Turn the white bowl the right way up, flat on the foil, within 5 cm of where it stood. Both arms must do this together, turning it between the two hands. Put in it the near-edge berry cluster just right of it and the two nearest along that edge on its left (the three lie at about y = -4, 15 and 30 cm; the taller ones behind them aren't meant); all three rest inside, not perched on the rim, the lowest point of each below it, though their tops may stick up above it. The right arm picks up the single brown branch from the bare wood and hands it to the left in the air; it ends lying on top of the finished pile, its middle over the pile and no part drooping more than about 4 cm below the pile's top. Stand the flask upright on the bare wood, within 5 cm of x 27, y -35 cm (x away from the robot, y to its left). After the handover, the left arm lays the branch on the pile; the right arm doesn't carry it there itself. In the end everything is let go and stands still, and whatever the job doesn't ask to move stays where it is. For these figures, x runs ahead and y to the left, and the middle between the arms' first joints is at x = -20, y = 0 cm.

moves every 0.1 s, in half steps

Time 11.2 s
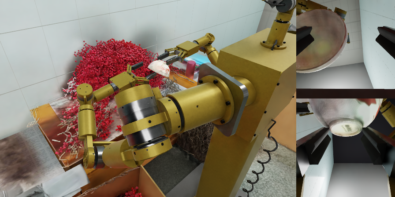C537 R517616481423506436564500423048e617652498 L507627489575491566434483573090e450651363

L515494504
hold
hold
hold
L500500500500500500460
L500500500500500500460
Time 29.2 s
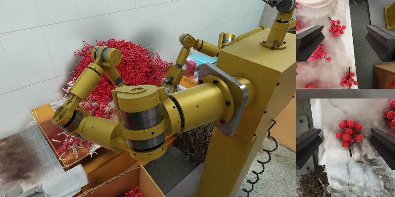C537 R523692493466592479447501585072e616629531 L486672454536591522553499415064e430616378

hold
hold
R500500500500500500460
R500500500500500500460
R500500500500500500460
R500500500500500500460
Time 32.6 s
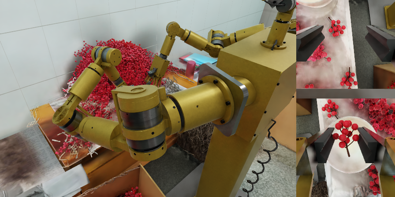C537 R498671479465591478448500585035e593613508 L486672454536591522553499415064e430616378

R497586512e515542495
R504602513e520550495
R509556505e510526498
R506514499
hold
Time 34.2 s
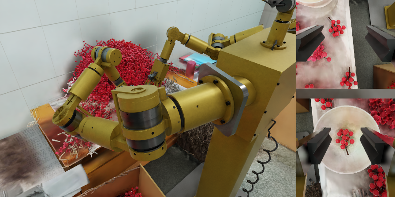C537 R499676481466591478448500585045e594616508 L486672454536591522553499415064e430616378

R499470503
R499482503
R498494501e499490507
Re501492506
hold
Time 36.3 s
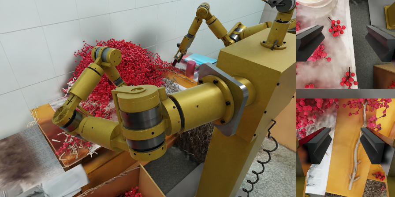C537 R550665571473593523564500577045e629618548 L486672454536591522553499415064e430616378

R571482566507530501500e545494525
R545490538504518500500e527496514
R516496515502506499500e510498506
R504500503
hold
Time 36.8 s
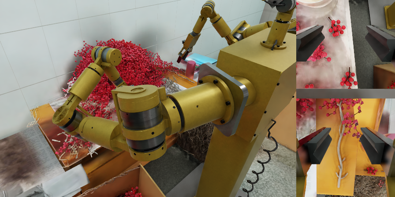C537 R558663578476593528572498569045e634617551 L486672454536591522553499415064e431616379

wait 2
L502510504499504503500e507500510
L505532515497514508500e522500532
L511554528493526514500e541500558
L515568531492534520500e557498573
L516568528490536520500e563496572
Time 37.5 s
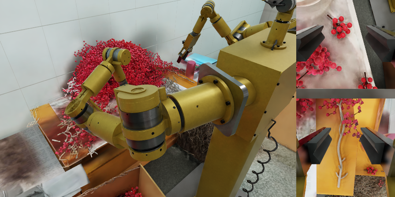C537 R558663578476593528572498569045e634617551 L487685459528596510534500406064e439616388

L512556521491532518500e558494561
L510534513494520512500e540496537
L506512504498508505500e516500515
hold
hold
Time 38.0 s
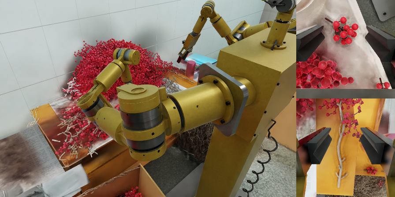C537 R558663578476593528572498569045e634617551 L488691461521598504522499402064e446616396

hold
hold
L500500500500500500460
L500500500500500500460
L500500500500500500460
L500500500500500500465
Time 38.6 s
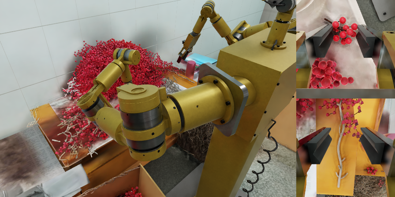C537 R558663578476593528572498569045e634617551 L488691461521598504522499402036e446616396

L500500500500500500465
L498500501500500500465
hold
hold
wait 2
L502454508e502476514
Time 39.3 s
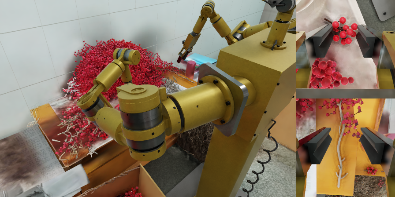C537 R558663578476593528572498569045e634617551 L488690461521598503521499402036e446614397

L509372518e509428538
L512354521e510416540
L508420516e505454520
L502480508
hold
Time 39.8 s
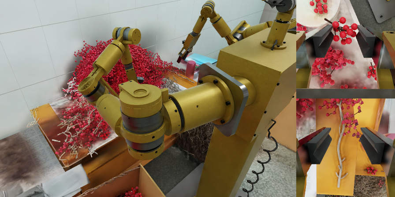C537 R558663578476593528572498569045e634617551 L489669464521598504521500402036e449604403

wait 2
L508500512502494499490e506506504
L526498541505476497490e528524513
L548498568510458493490e553544523
L568500578509448487490e569556525
L574504571507446481490e577558523
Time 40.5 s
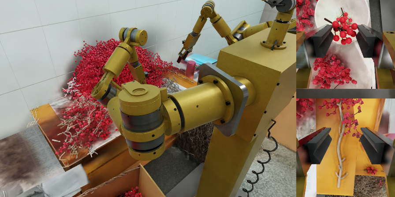C537 R558663578476593528572498569045e634617551 L497668480522596519555504417036e458611407

L565506553503454483490e569552516
L546508527500472487490e548532508
L524504509499490494490e519514502
L507502501
hold
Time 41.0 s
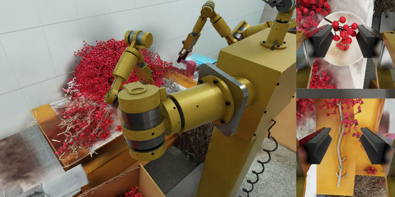C537 R558663578476593528572498569045e634617551 L505670485526594524570499429036e467618408

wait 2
L499524503e499514494
L495568504e500538482
L494580501e500544478
L496544495e500524487
L498512496
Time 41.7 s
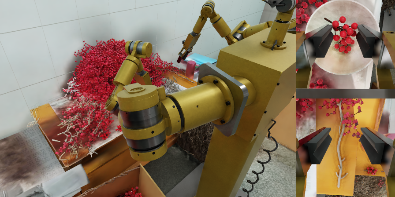C537 R558663578476593528572498569045e634617551 L504681486526594524570499429036e467624406

hold
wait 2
L500500500500500500528
L500500500500500500528
L499488498500500500524
L499476498500500500507
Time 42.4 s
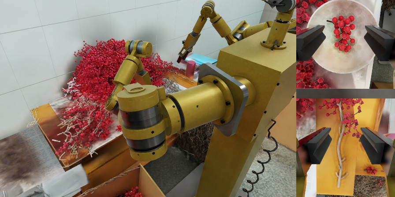C537 R558663578476593528572498569045e634617551 L504680485525594523570499429061e467623406

L498470501
L497470499
L497470499e484478503
L496470502e482476504
L489470501
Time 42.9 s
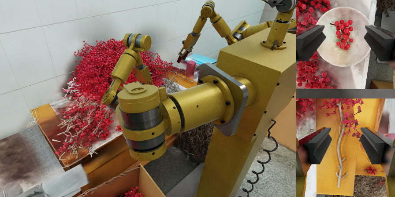C537 R558663578476593528572498569045e634617551 L503672485526594524570499429061e465618407

L496470500
L498484501
L500494500
hold
hold
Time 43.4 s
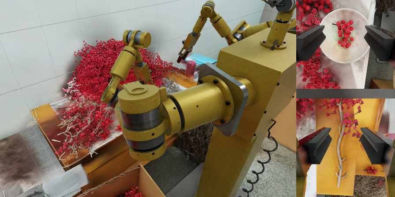C537 R558663578476593528572498569045e634617551 L503669485525594524570499429061e463616407

hold
L490500489500504500500e490502494
L463500455498514505500e466504481
L426500415496526511500e438506463
L397500381494534516500e417506447
L379502354492538520500e408504433
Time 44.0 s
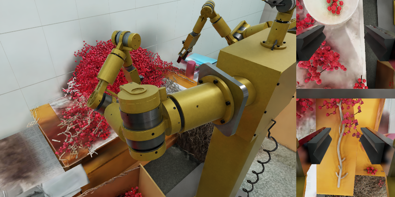C537 R558663578476593528572498569045e635617551 L487669463521597515551502414061e451617400

L374504343489540523500e408502424
L381504348489538523500e422498424
L402502374489530519500e440498435
L438502421493516512500e464498457
L475500472498506505500e485500483
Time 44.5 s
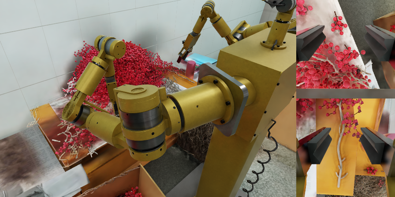C537 R558663578476593528572498569045e635617551 L464669432508600502526500403061e435617385

L495500494
hold
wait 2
L502526508499498498500e503514492
L503586521e509544478
L503632521e515564466
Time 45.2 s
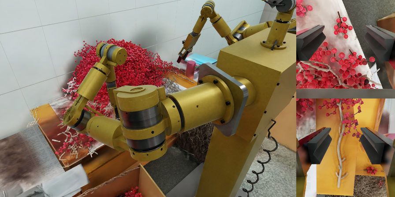C537 R558663578476593528572498569045e635617551 L464681436508600503525501403061e436622382

L500614504e514554469
L499554494e506526484
L500512496
hold
hold
hold
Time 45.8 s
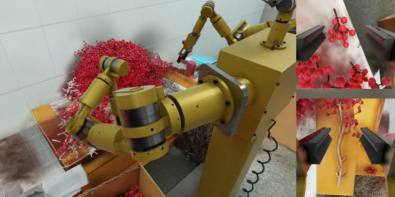C537 R558663578476593528572498569045e635617551 L464692436508600501525499403061e438628379

L500500500501502502460
L500500500501502502460
L500500500500500500460
L500500500500500500463
L500500500500500500463
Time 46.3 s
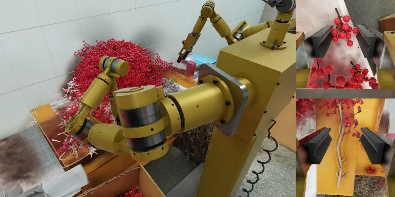C537 R558663578476593528572498569045e635617551 L464692436508600501525499403037e438627380

L500500500500500500463
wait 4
L506468513e504484522
L525400539e517446569
L539346554e529412599
L534366544e528420577
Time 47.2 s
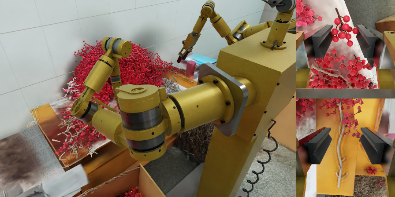C537 R558663578476593528572498569045e635617551 L469671442508600500526498403037e441617391

L518436525e514460533
L504484509
hold
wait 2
L518504525505490496490e512506507
L565510584513468485490e542520529
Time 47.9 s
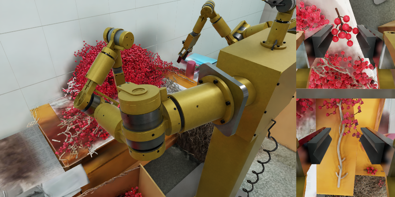C537 R558663578476593528572498569045e635617551 L473666449510599506533502406037e445614396

L612514637517448474490e578532547
L637516652516442468490e599538550
L628518629510448471490e598536542
L590514577504468480490e569524525
L543506526503492492490e528510509
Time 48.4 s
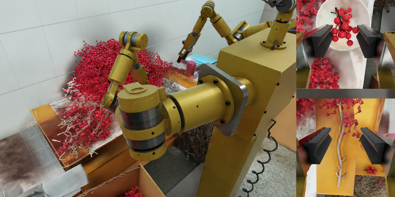C537 R558663578476593528572498569045e635617551 L499669480525594524569500428037e464621406

L511500504
hold
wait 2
L497520504e502508495
L490554507e503526488
L487560504e504530485
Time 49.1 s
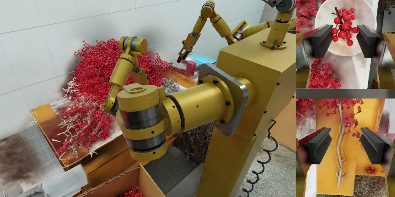C537 R558663578476593528572498569045e635617551 L499676482526593525569500428037e465624404

L495534498e503514492
L499510498
hold
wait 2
L500498500500500500514
L500498500500500500512
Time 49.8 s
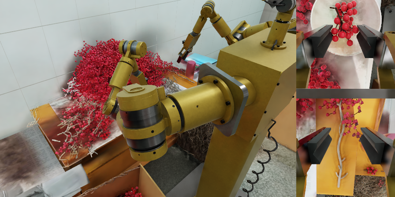C537 R558663578476593528572498569045e635617551 L498679481526594524570500428042e465626403

L504488503500500500510
L504476503
L504470505
L504470505
L504470505
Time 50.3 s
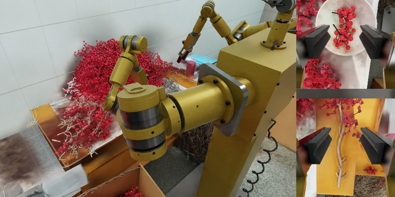C537 R558663578476593528572498569045e635617551 L499673482525594524570500428047e465622405

L505470506
L504470505e492470511
L504470505e489470510
L497482504
L499494503
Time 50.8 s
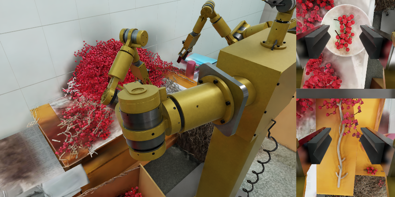C537 R558663578476593528572498569045e635617551 L500667483526593525569500428047e464617408

hold
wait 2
L502488510504498503500e502490504
L508460536511492510500e502470514
L519426564523490520500e506444522
L537400578534490526500e508424527
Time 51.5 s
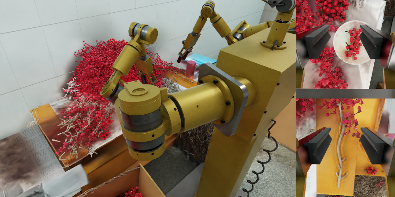C537 R558663578476593528572498569045e635617551 L503656493515592537574515435047e465609410

L554392576539490526500e512416525
L561400562537494522500e515414522
L563418543533498518500e515420517
L552444526525500515500e514436511
L531470514514502511500e510460506
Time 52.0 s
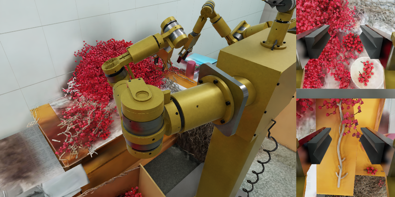C537 R558663578476593528572498569045e635617551 L518636505499579562573543447047e468591415

L509488505506502504500e503484501
L501496502
hold
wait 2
R489516505e498506496
R466554521503500496500e486516485
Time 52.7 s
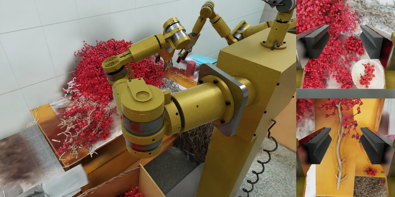C537 R556666580476593529572497569045e634618550 L519635506499577563572545447047e468589415

R451600537506500493500e474526473
R453626536508498489500e470534465
R468622531511496486500e470530465
R483584515508496489500e480518476
R493536499e491508491
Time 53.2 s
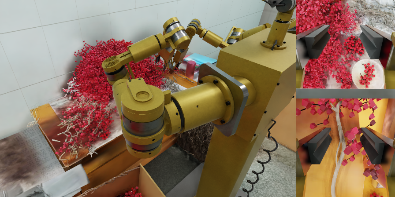C537 R548691589483592536570485570045e628624544 L519635506499577563572545447047e468589415

R498506496
hold
hold
hold
R496500497500500500460
R494500496500500500460
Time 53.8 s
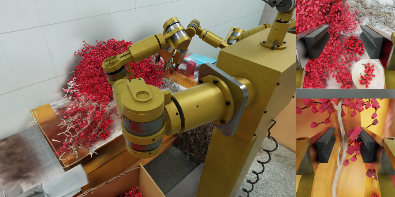C537 R547692588484592536570485570022e628624544 L519635506499577563572545447047e468589415

R495500498500500500469
R497500499500500500488
R499500498500500500495
R499500498500500500495
R506498493500512500495
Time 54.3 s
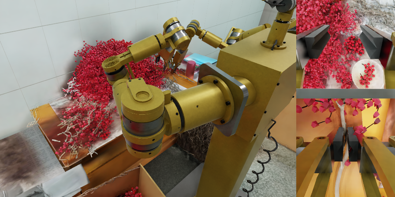C537 R547692588485592537572485568006e627625543 L519635506499577563572545447047e468589415

R513496490500522500495
R506496488500512500495
R504498489500512500495
R509500491500518500495
R506500488500514500495
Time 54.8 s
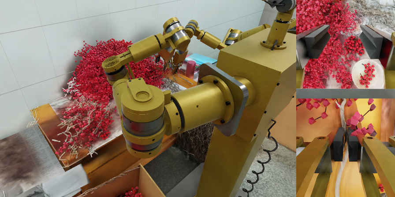C537 R550692585490592539582485556006e623624541 L519635506499577563572545447047e468589415

R501488493496508495495
R499476498489502492495
R494466501489500492495
R493466503491500491495
R492478502494500496495
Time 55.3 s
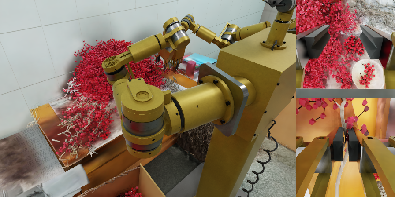C537 R550686585498595532582483555006e616616540 L519635506499577563572545447047e468589415

R493490499
hold
hold
hold
R500496496e498498501
R499492485497506504495e503496505
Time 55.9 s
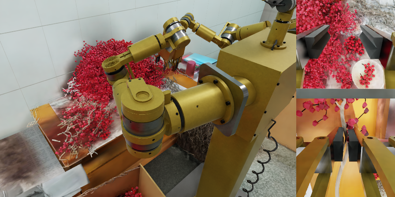C537 R549685584498595531582484555006e615614540 L519635506499577563572545447047e468589415

R499484470493512508495e510494511
R502478457489514510495e517494516
R507472446487516510495e523492520
R516470437486518509495e527492525
R531472430486518507495e530490526
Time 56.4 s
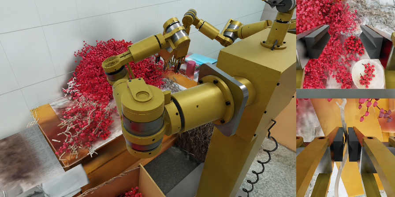C537 R552679568493598518591498541006e620612544 L519635506499577563572545447047e468589415

R544472424486516502495e534490526
R560476425486516498495e532488525
R568478428487514495495e534490524
R576484437489512492495e532490520
R576486446490510489495e528490518
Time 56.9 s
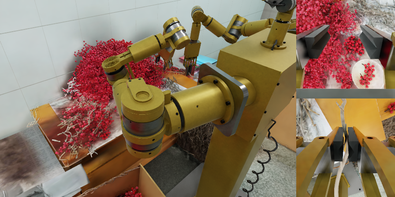C537 R569674547499600506596499528006e628610550 L519635506499577563572545447047e468589415

R569488458493506490495e523490516
R553492472498506492495e519492511
R533496486499504494495e510496506
R512498497e504498503
hold
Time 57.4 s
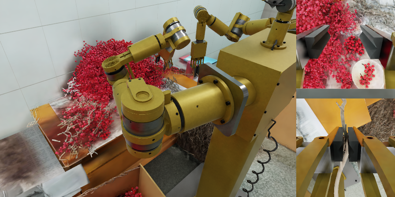C537 R579672542505600503597494524006e631609552 L519635506499577563572545447047e468589415

hold
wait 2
R492498502501504502495e495500498
R468494502506514504495e477500489
R438488501510528506495e450498475
R413482495511540510495e430496460
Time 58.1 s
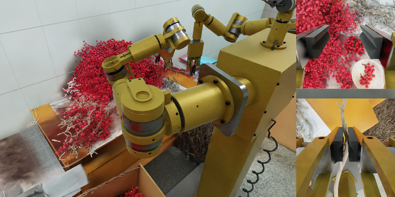C537 R570671543503600508600497506006e625608548 L519635506499577563572545447047e468589415

R399476488515548513495e418492448
R393468480516552515495e411488434
R395462470517556516495e408484424
R405460459514554515495e414478417
R419460456514550515495e425476416
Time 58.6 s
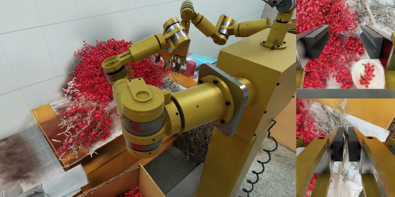C537 R546662539498597524587514453006e603604531 L519635506499577563572545447047e468589415

R434462454513544514495e434476418
R450466455512536512495e450476427
R464472462509526509495e464480442
R480484476504514505495e478488464
R492494488e490496485
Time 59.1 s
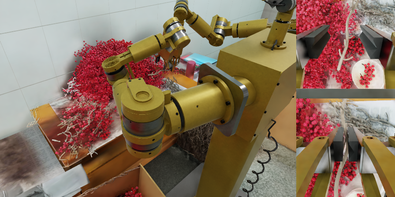C537 R536655532498594533570525433006e593600517 L519635506499577563572545447047e469590415

R497498495
hold
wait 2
L499532521e504514500
L494590558e511544499
L487606561e513552498
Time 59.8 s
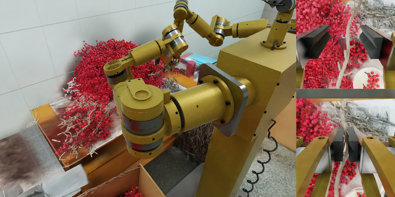C537 R536655532498594533570525433006e593600516 L519645514499577564572545447047e469593415

L490562525e508528498
L496518502
hold
hold
hold
L499500498500500500460
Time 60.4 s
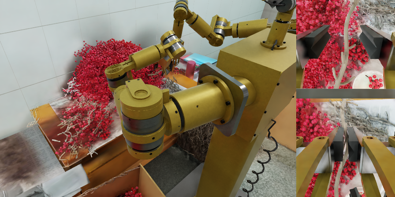C537 R536655531498594533570525433006e593600516 L517650516498577563572545447041e470597415

L498500496500500500460
L499500498500500500465
L498500501500500500485
hold
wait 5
R500500500500500500540
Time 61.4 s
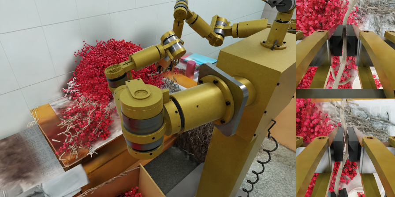C537 R536655532497594533570525433010e593599516 L518650515499577563572545447004e470597415

R501500502500500500540
R502488504500500500540
R504476505500500500540
R505472506500500500540
R505472506500500500531
